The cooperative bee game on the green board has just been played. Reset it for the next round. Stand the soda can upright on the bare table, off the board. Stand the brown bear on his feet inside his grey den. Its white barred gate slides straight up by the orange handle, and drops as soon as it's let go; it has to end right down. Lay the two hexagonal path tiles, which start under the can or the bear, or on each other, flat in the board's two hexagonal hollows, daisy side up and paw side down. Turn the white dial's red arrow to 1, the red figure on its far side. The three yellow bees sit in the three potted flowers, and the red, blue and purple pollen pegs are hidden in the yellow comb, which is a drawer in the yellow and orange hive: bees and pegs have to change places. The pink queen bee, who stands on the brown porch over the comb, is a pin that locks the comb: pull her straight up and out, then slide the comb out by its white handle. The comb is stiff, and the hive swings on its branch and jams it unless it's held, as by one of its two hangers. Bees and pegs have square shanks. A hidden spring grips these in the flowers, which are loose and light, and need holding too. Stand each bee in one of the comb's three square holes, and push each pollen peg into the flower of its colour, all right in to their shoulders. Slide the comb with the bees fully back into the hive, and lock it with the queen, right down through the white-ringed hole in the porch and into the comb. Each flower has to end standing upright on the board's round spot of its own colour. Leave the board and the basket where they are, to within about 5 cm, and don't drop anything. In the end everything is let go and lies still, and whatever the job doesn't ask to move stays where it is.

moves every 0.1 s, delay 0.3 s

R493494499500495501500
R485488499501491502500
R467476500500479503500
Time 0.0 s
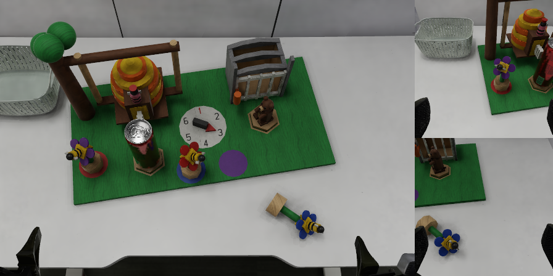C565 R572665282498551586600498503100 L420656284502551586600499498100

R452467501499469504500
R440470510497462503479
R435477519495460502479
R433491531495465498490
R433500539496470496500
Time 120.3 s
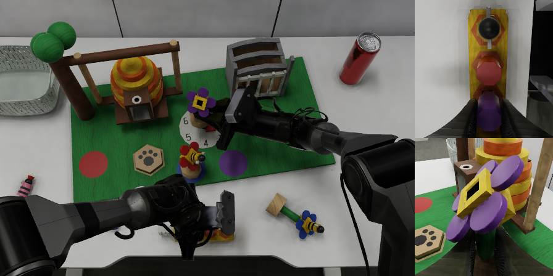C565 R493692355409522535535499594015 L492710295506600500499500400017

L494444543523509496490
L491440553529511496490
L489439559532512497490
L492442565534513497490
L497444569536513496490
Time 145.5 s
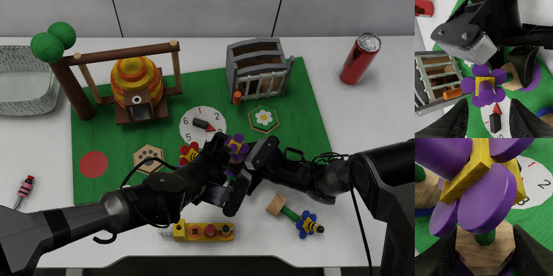C565 R512716338423545546551500586044 L508687325542571557466570437033

R499501494 L499498500
R498500497502501503490
R498500498502501503490
R499500497
R499500497
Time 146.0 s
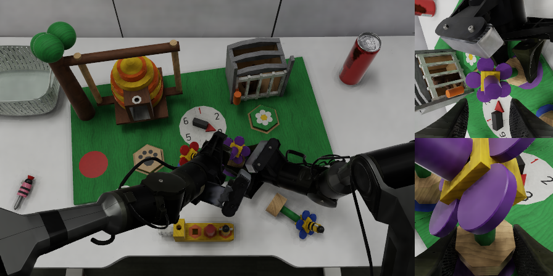C565 R512716336423545545551500586044 L507686325541571558466571438033

R499500497
R499501497
R499501497
R499500497
R499500497
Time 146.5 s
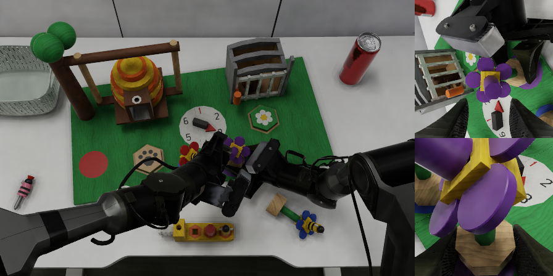C565 R512716337423544546551499586044 L507686325541571557466571438033

R499501497
hold
hold
hold
R500501499499500500517 L491494502500496498500
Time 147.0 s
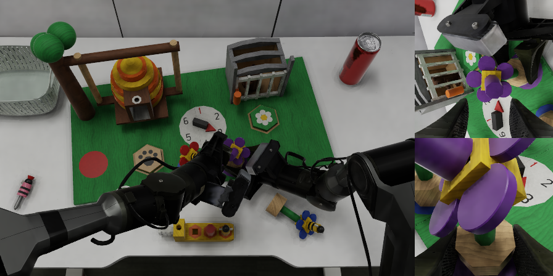C565 R512716336423543547552500586044 L507686325541571557466571438033

R500500500499500500517 L482488504500492497500
R504498498499500500513 L461476508499484492500
R507495497 L444466512499477488500
R515489494 L430459515499471485500
R521482492 L425457516498468484500
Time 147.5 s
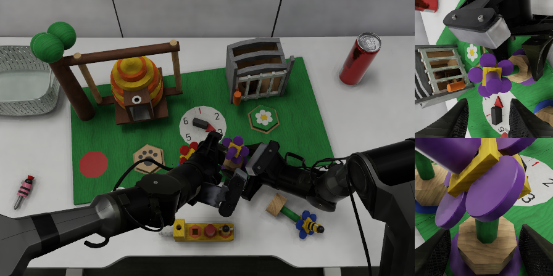C565 R512717335423543546551500586059 L503682325540569560472572436033

R523471494503502499500 L425458514497468484500
R523463496504503498500 L428461512497469485500
R520449501507507497500 L444471508498476489500
R519439505508511496500 L459479505498483492500
R521431505509516497500 L478488504499491495500
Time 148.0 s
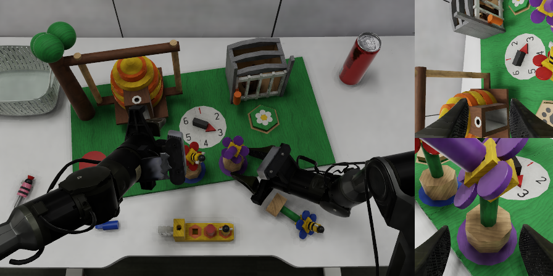C565 R518708332423542548552498585059 L473663332525563574517572433033

R523428504508519499500 L491493503500496497500
R528428499506523503500 L498495503
R533429495505526506500 L499496503
R538438489498530512500 L500496503
R542446486493532517500 L500496503
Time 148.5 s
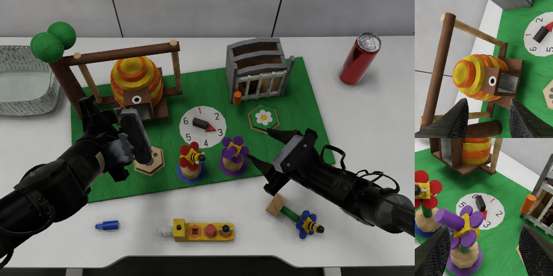C565 R526679332435536567567485573059 L463659332518563575531569434033

R533471486480529521475 L500496502
R522492487471525524475 L500496502
R499513491463519523488 L500497502
R481525494459514522500
R462534497457510521500
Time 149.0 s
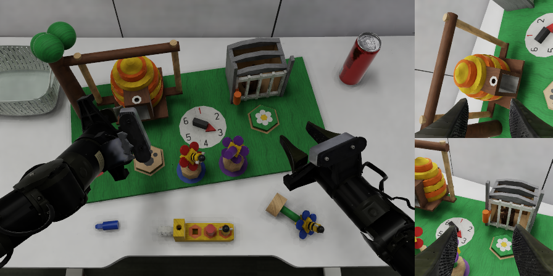C565 R538662326458536584591509541035 L462658333518563576533569435033

R451541498456507520500
R442541498457507522500
R436537498459509523500
R437527499463512524500
R440519500466514525500
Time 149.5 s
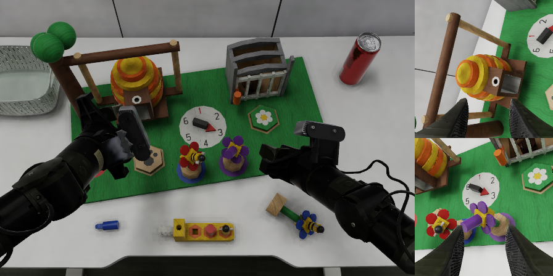C565 R524678324455567558585552506035 L462658333518563576533569435033

R454508500475512521500
R465500501482510517500
R479495501491505510500
R488493501496502505500
R493492501499500503500
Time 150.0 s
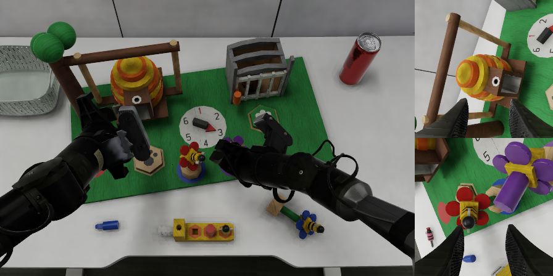C565 R503689324442573538563569464035 L462658333518563576533569435033

R495492501
R495493501
R495493501
R497494501
R498497500
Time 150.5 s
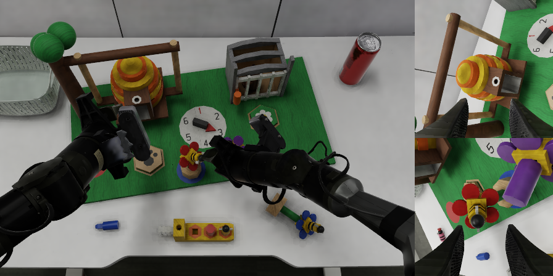C565 R501688325441572537560570460035 L462658333518563576533569435033

hold
hold
hold
hold
R498501501
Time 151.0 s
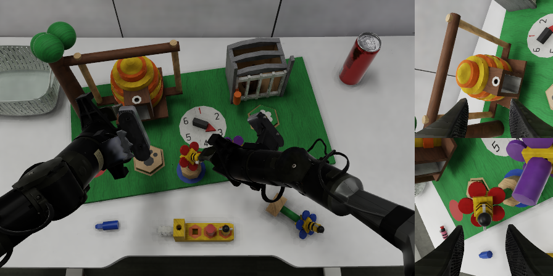C565 R500687325440571537560570461035 L462658333518563576533569435033

R496504502
R491509505500499500500
R487514507
R485517507
R485518508500499501500
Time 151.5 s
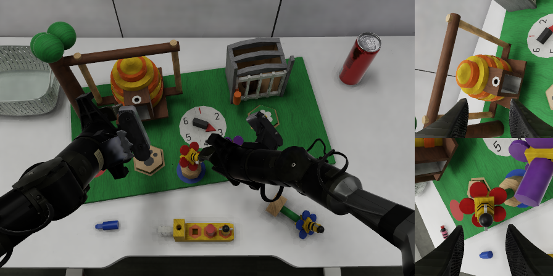C565 R499688325439571536560570462035 L462658333518563576533569435033

R489514508
R492510508
R496505505
R499503504
R501502503
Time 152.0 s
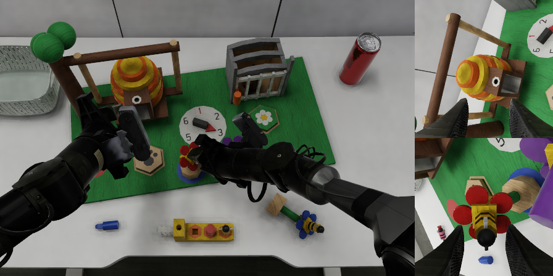C565 R493694328437570533559571462035 L462658333518563576533569435033

R501502502
R502502502
R502502502
R501502502
hold
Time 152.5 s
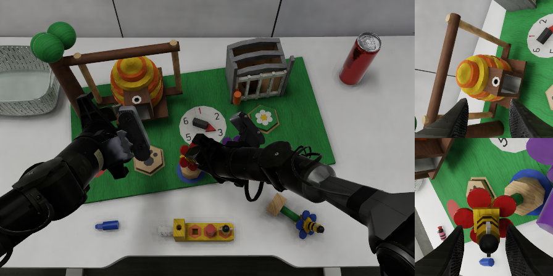C565 R493695328437570534559571463035 L462658333518563576533569435033

R500501500501500499465
R500500500501500500465
R500500500500500500481
R501500500500500500484
R501500499500500500484
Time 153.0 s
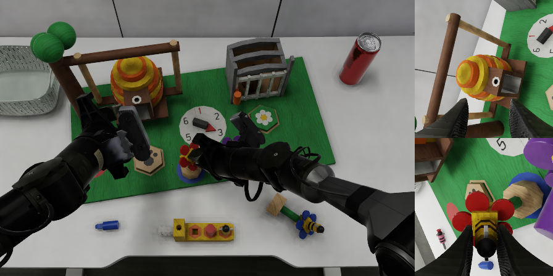C565 R493695329438570535560571463017 L462658333518563576533569435033

R501500499500500500484
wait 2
R501497499
R501494499
R501485500501499500490
R501476501502498499490
R505464505508493495490
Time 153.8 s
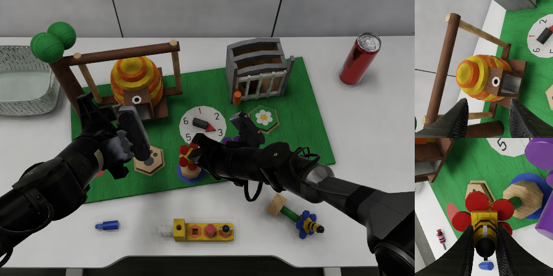C565 R493695329438571535560571463017 L462658333518563576533569435033

R509455507514487491490
R519449511522481484490 L507497506504503496500
R528446516527477479490 L513494513508506493500
R532444519531476476490 L535500516509517485500
R534443520532475474490 L553511515508527481500
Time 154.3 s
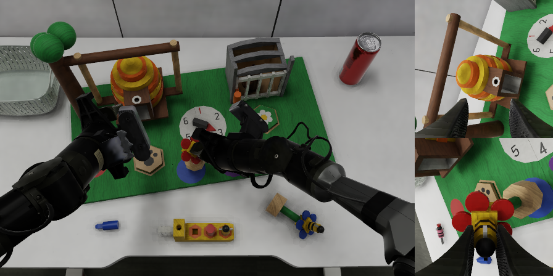C565 R496683330441572536571568480017 L463657334519562576533569436033

R533444519532474474490 L570517513508536476500
R533445518531474475490 L578516512510541473500
R526456514524480480490 L573509514512539470500
R520466510519485485490 L566503517516536470500
R512479506511492492490 L549499512513527475500
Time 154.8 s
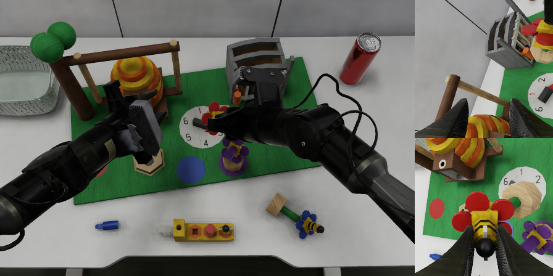C565 R508661337451574546587536533017 L484659341561540568531568433033

R507487504506496496490 L536499505508521481500
R503491503503499499490 L519501500503512490500
R502492503 L508502498501506496500
R502492503 L503503498
R502492503 L501504498
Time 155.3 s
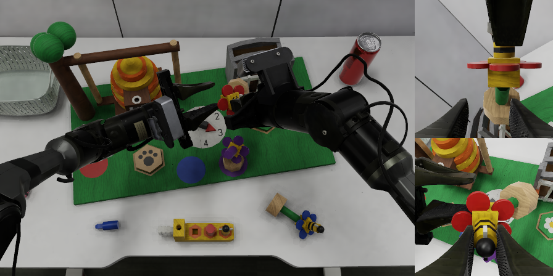C565 R512654338454574549585520549017 L504661346590507542527568432033

R502493503 L501505499
R501495502 L501505499
R501497501 L500504499
L500502499
hold
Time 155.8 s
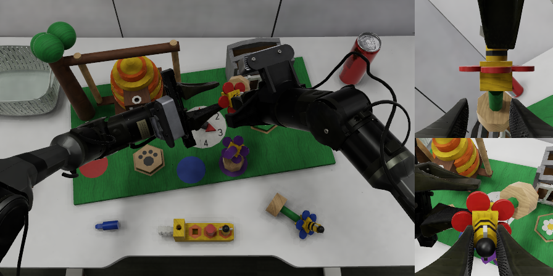C565 R513653339454573551585520549017 L505661346591506541526568431033

hold
hold
L504502502499500501500
L509502504498500502500
L517503508497499504500
L524504511496498506500
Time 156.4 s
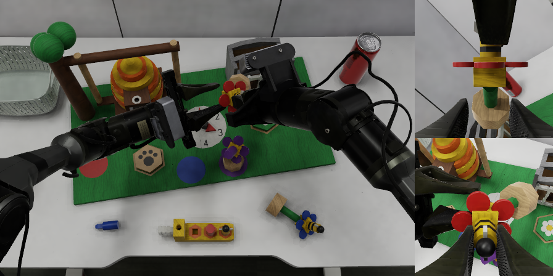C565 R513652339454572551585519549017 L505662346591506540526568431033

L523505510496498506500
L518505508496498506500
L510504505497499504500
L505503503498499503500
L503502501
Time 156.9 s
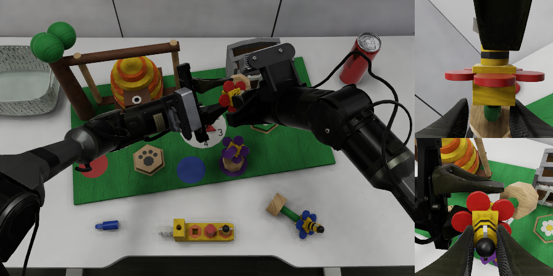C565 R513652339454572551585519549017 L511662349590512541524566429033

L502501500
L502501500
L502500500
L502499500
hold
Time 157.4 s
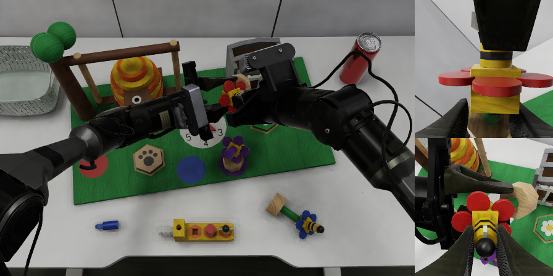C565 R513652339454572551585519549017 L513663350590515542522565428033

L501500500501500500466
L500499500501500500466
L500499500501500500482
L500500500500500500486
L500500500500500500486
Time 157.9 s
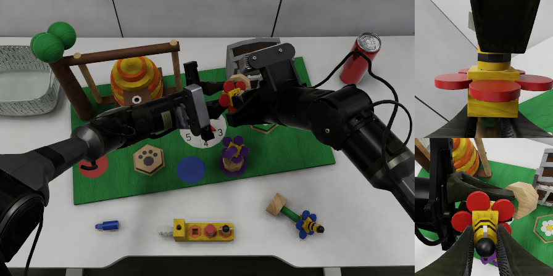C565 R513652339454572551585519549017 L513663350590516542522565428015

L500499500500500500486
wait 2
R501498499
R503497497
R506492494
R508489491
R511485489 L498501501
R512483488 L498501501
R510490479499498497490
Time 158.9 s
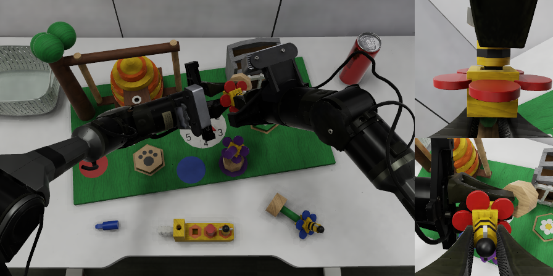C565 R514651338454572551585519549017 L514663350590516541522566428015

R507498470497496494490
R500512454495490489490
R494526440493485484490
R487538431491478480490
R484543428490474478490
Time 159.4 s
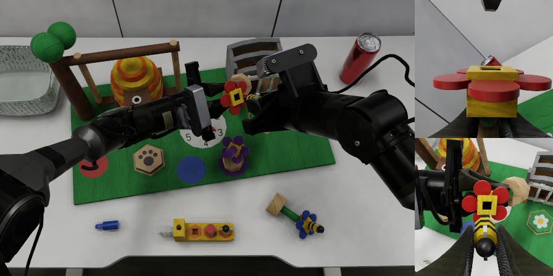C565 R518643329454573551583515554017 L514663350590516541522566428015

R478549435491470476490
R473554442491466475490
R468564457492465474490
R466572469493465473490
R468577482495467474490
